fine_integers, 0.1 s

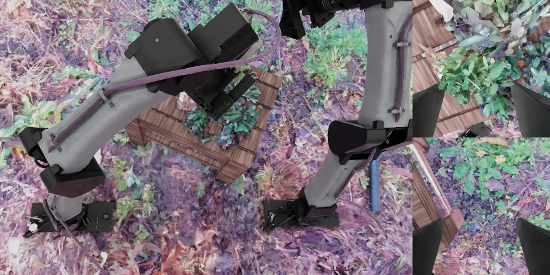R 410 -225 292, 44 48 -75, 66 -74 -9, 87. L 236 -30 279, 33 -31 -89, -73 -68 -3, 81. Camera -19 10 850, 27 -6 -96, -2 -100 6
40993,-22508,29166,-25136,-9108,-8875,8682,23643,-2968,27897,26679,-11689,6602,8066

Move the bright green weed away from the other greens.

41002,-22492,29181,-25123,-9110,-8884,8694,24233,-3152,25534,27355,-11485,5179,8016
